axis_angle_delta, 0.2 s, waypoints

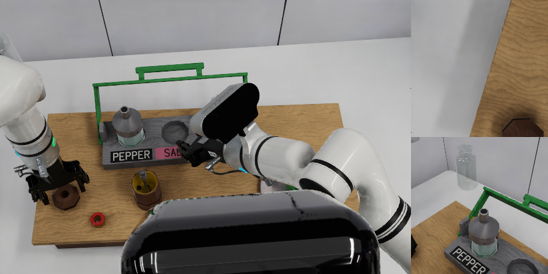R 399 26 223, 56 48 -68, 66 -75 2, 34. L 355 259 147, -1 0 -100, 31 -95 0, 60. Camera -26 35 971, 50 -4 -87, -7 -100 0

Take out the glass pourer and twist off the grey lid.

right position: 2.0 5.8 0.5; rotation: -0.34 0.56 0.76 4.4; gripper: 3.3
left position: 0.0 0.0 0.0; gripper: 6.1
